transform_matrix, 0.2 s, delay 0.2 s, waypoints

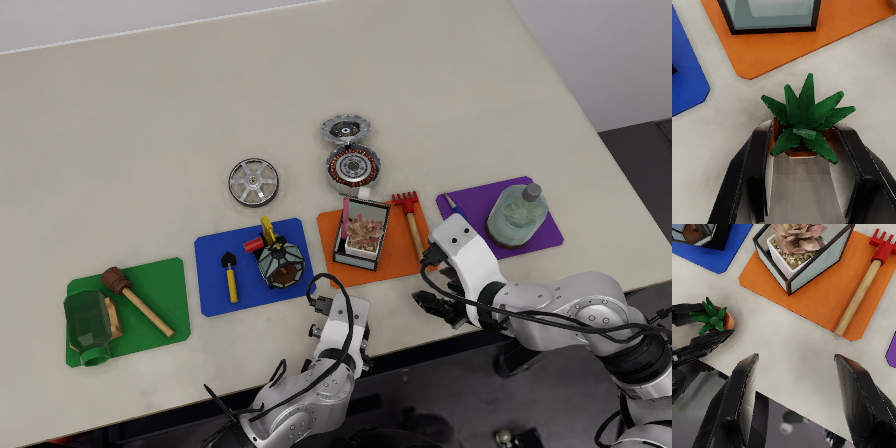R 279 -117 104, 58 36 -73, 47 -88 -7, 52. L 279 -7 18, 68 -35 -64, -47 -88 -1, 30. Camera 68 60 712, 47 -10 -88, -20 -98 0
right matrix: 0.665 0.469 0.581 0.279 0.302 -0.881 0.365 -0.117 0.683 -0.067 -0.728 0.104; gripper: 0.052
left matrix: 0.560 -0.469 0.683 0.279 -0.310 -0.883 -0.352 -0.007 0.768 -0.014 -0.640 0.018; gripper: 0.030

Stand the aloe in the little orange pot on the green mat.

right matrix: 0.665 0.470 0.581 0.279 0.303 -0.880 0.365 -0.117 0.683 -0.067 -0.727 0.104
left matrix: 0.561 -0.468 0.683 0.279 -0.309 -0.884 -0.352 -0.007 0.768 -0.014 -0.640 0.042; gripper: 0.001
